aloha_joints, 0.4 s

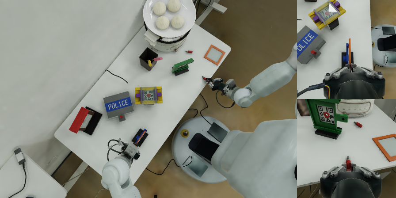R joints -30 20 -72 117 80 27 58, 323 -332 14, 69 -18 -71, -25 -97 0, 14. L joints -9 -22 47 -98 -15 29 74, 442 262 212, 1 -32 -95, -100 -2 0, 5. Camera 434 161 1176, 10 -13 -99, -80 -60 0
[-0.161, -0.381, 0.826, -1.711, -0.270, 0.498, 1.296, 0.05, -0.530, 0.354, -1.254, 2.036, 1.394, 0.477, 1.014, 0.15]

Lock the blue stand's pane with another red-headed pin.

[-0.142, -0.384, 0.834, -1.701, -0.271, 0.485, 1.272, 0.00, -0.530, 0.354, -1.254, 2.036, 1.394, 0.477, 1.014, 0.00]
